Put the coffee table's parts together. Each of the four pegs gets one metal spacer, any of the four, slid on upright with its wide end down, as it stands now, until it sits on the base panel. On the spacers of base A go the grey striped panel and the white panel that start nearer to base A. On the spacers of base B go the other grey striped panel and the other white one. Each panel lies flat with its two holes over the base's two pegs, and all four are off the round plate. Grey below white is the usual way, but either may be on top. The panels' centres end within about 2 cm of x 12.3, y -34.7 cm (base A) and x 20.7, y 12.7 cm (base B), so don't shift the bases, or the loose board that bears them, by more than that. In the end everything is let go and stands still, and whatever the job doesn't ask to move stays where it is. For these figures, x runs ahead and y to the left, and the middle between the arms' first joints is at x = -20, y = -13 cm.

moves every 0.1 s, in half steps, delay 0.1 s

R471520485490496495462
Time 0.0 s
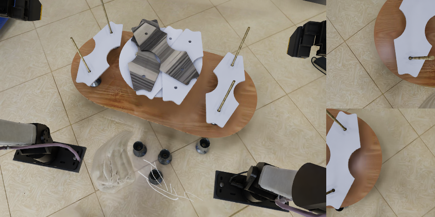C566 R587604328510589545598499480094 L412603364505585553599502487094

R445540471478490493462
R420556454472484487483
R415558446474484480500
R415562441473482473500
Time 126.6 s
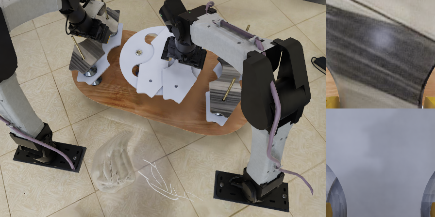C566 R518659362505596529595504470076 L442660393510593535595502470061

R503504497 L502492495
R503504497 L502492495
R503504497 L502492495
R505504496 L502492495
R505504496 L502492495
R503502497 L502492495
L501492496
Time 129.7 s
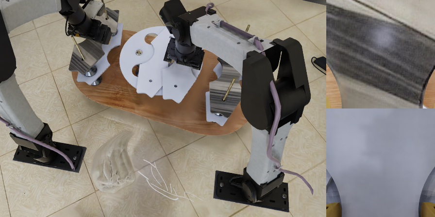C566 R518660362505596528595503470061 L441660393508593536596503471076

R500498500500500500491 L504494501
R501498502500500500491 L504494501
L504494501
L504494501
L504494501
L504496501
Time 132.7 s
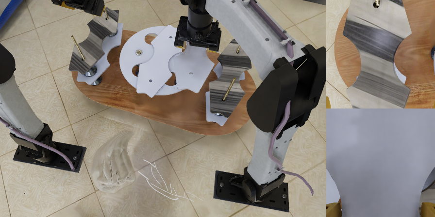C566 R527630355510597521597495477061 L444626391510592538595502469076

R580406463511490502490 L599532475497500497500
R592430460509490501490 L597542474
R593462458506496500490 L589552470496494499500
R591492457501500497490 L589556470496494499500
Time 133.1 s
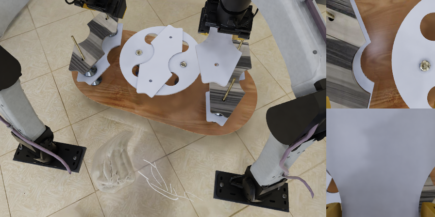C566 R541614350507596528598499478061 L463625386517590540593499464076

R574516469504508501490 L587560471497492499500
R566526483510516503490 L587560471499492498500
R547538489510520503490 L581564471497490499500
R536544493509520501490 L575564471498490501500
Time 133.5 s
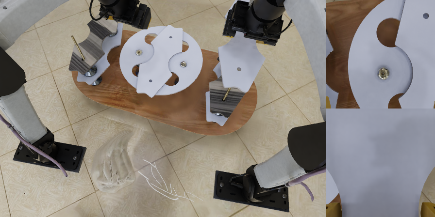C566 R554614347508593535595503470061 L482628379524587543592494462076

R518548498500514500490 L564566477498490501500
R515550499490510497490 L555568480497490503500
R511544500488508496490 L544568486497490503500
R508546505488506496490 L538570488496490506500
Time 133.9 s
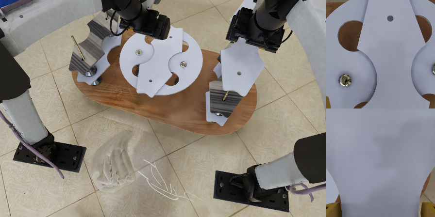C566 R555618347508593536594505466061 L494632374528585545592490462076

R509552507485506495490 L529572492495490508500
R508552505485504495490 L521574494495492510500
R510542503488504496490 L509576501494492513500
R509534501490504495490 L499576504491494516500
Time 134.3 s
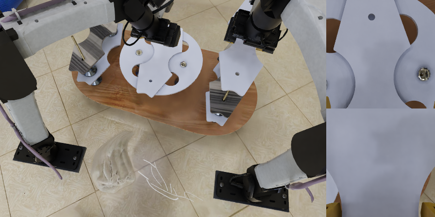C566 R555621348509594532594503466061 L500637372527585545593489464076

R508530499492504496490 L494574506491494516500
R508528499492504496490 L494570506493496515500
R508526497494504496490 L493558505494496513500
R508526497494504496490 L491550505496496512500
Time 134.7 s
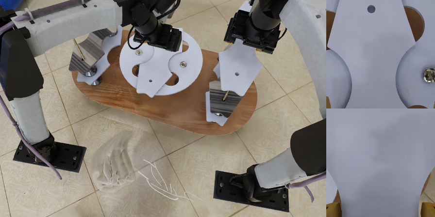C566 R555622348509594532594503466061 L500642372524587543593491465076

R508526497494504496490 L491546505496496512500
R508526497494504496490 L491544505496496512500
R508526497494504496490 L491544505495496510500
R508522497494504496490 L493542505497496510500
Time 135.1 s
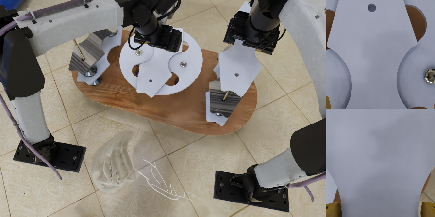C566 R556623348510595530594502465061 L500643372524587543593491465076

R506514500 L492540503497498510500
R504508501 L491540503497498510500
R503506501 L491540503497498510500
R503506501 L491538503497498510500
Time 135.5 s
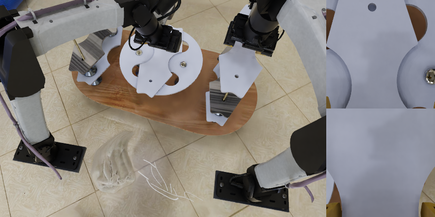C566 R556624348511595530593501464061 L500643372524587543593491465076

R503506501 L493538505497498510500
R502506499 L493538505497498510500
R502506499 L493536505497498510500
R502506499 L493536505497498510500
R502506499 L493536505497498510500
R502506499 L493536505497498510500
R503506501 L493536505497498510500
R501504502 L492532503497498510500
L492524503498498507500
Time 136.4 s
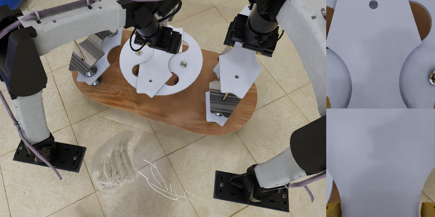C566 R556625348511595529593500464061 L500646373521588542594494466076

L494514502
L496508499
L496508499
L496508499
L496508499
L496508499
L497508499
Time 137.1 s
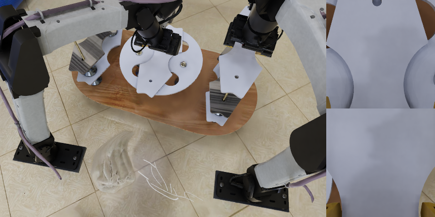C566 R556625348512595529593500464061 L499647373520589542594495466076

L498506501
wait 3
R501504502498500501490
R499510503
R499514503496500499490
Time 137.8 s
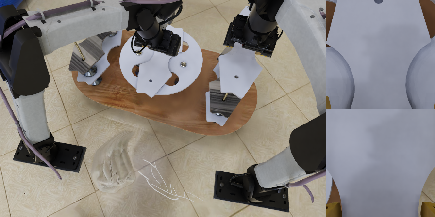C566 R556626348512595528593499464061 L499648373519589542594495466076

R499516503
R499520503493500498490
R498520501491500499490
R500520500491500499490
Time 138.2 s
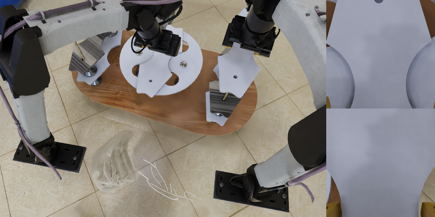C566 R556628349512596526593498464061 L499648373519589542594495466076

R500518500494498500490
R500510500
R499506498
R499506498
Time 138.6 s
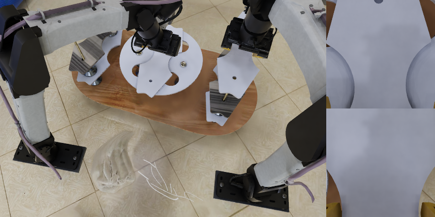C566 R556629349512596524593497464061 L499648373519589542594495466076

R499506498
R499506498
R499506498
R499506498
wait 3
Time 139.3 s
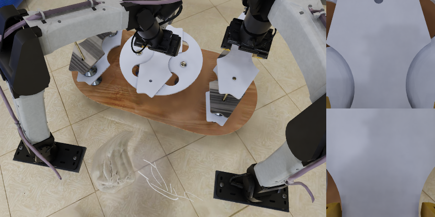C566 R556630349512596523593497464061 L499648373519589542594495466076

hold
R499518498502500499490 L500518500497500503500
R499536496504500501490 L499536498495500508500
R498550494 L499546498491498512500
R500546494508500499490 L497546499491498512500
R500542494508500499490 L499534498495500508500
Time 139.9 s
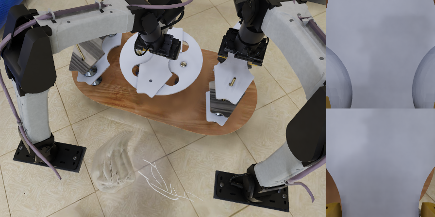C566 R556642350512597523593497464061 L499656373514592538594499467076

R502538493506500500490 L501522497496500506500
R502516493 L501508497
R500510494 L502510499
R500510500508500499490 L502510499497500503500
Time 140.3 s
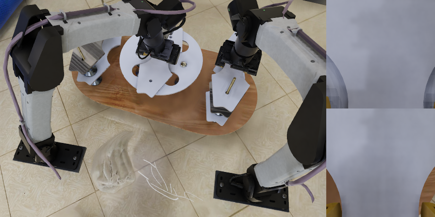C566 R556650349512597523593497464061 L498660373511593536594501467076

R501506497506500498490 L501510497
R501506496 L502504499
R500504500506500498490 L502494499
R500504500 L502496499
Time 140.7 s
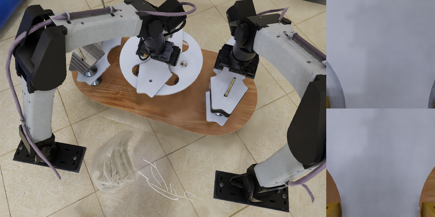C566 R556654349512596524593497464061 L498662372510593535594502467076

R501502497 L502496499
R500502500 L502494499
R502504499 L502494499
R500506500 L502496499
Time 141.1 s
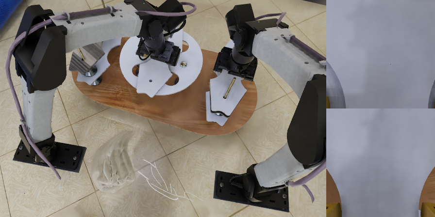C566 R556656349512596524593498464061 L498662372510593535594502467076

R500508500 L502494499
R501504497 L502494499
L502494499
L502496499
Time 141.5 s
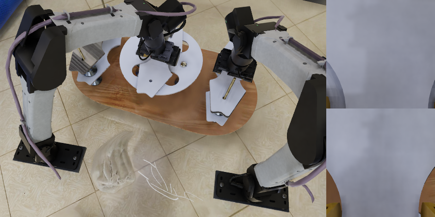C566 R556657349512596525593498464061 L498662372510593535594502467076

R499498496 L502496499
R499498496 L502494499
L504496499
L502494499
L502494499
L502496499
L504496499
L502494499
L502494499
L504494499
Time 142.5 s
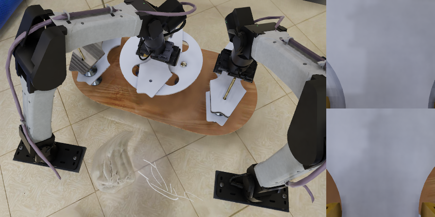C566 R556658349513596525593497463061 L498662372510593535595502467076

L502494499
L502494499
L504494499
L502494499
L502494499
L502496499
L504494499
L502494499
L502494499
L502496499
L504494499
L502494499
L502494499
R500498500501500502517 L502494499500502500491
R500498500501500502516 L502494499500502500491
R500498500501500502511 L502496499500502500482
L502494499500502500482
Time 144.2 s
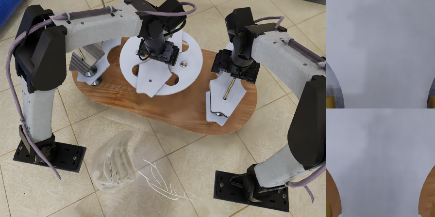C566 R556657349513596525593497463076 L498662372510593535595502467061

L504494499500502500482
L504494499500502500491
L502496499500502500491
L502496499500502500491
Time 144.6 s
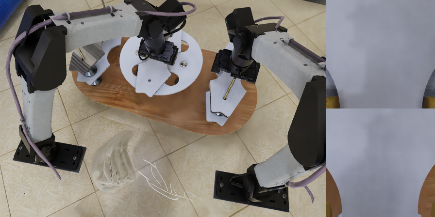C566 R556657349513596525593497463076 L498662372510593535595502467061

L502496499
L502494499
L502496499
L504494499
L502496499
L502494499
L502494499
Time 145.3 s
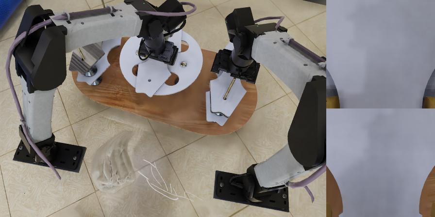C566 R556657349512596525593498464076 L498662372510593535595502467061

L504494499
L502496499
L502494499
L502496499
L504494499
L502496499
L502494499
L504494499
L502494499
L502494499
L502494499
L504496499
R501468502 L502472499
R501438502 L504450499
R498400511 L496424508
R495372527513500502500 L493408515504502494490
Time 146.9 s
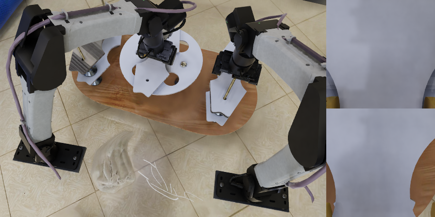C566 R557654345513597520593495464076 L496659371507594533594504467061

R494366525513500502500 L468396522504502494490
R497368522511500500500 L443384531504502492490
R499376520509500501500 L421374539507502489490
R497384522509500501500 L414360539509504484490
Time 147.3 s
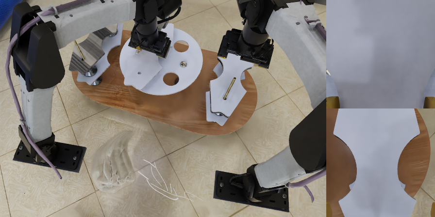C566 R557633346513597523593496464076 L489651372502596528594508468061

R497404522 L412358534513506483490
R495420523 L410366528511508483490
R497454522 L404378524512508485490
R497482520 L402384523512510485490
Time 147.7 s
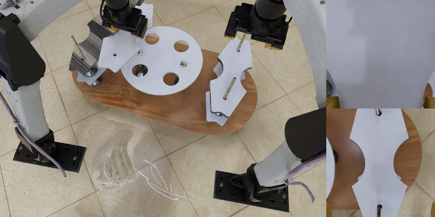C566 R556614348512596526593498464076 L470634378503596528595506470061

R497502516 L401394521514510486490
R498506513 L404402522517510488490
R498504513 L413420523519510487490
R498504511 L422436526521510488490
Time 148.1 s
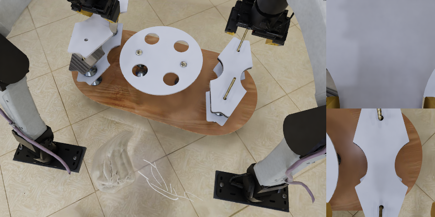C566 R556614348512596526593498464076 L452624383504595531596505471061

R498504513 L438454529524510489490
R498504513 L451472528524508489490
R498504513 L469494520517506489490
R498504513 L479504514513502489490
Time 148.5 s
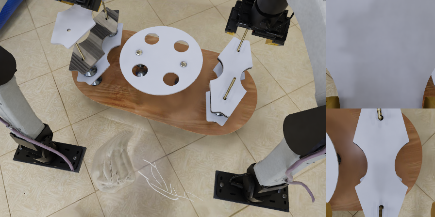C566 R556614348512596526593498464076 L442623391507591540596505471061

R498504513 L493506505505502492490
R497504510 L498504501502502493490
R498500505 L503500501500504494490
L503506503499504496490
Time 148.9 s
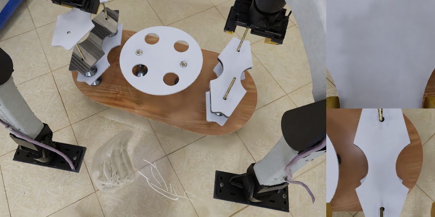C566 R556615349512596525593498464076 L441626392508591540596504471061

L502512506
L502516506497502497490
L501510504
L501504502
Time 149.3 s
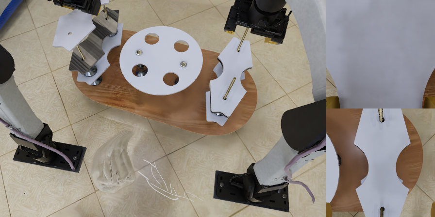C566 R556614349512596526593498464076 L442629392508592538596504471061

hold
hold
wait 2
L500496500
L500496500
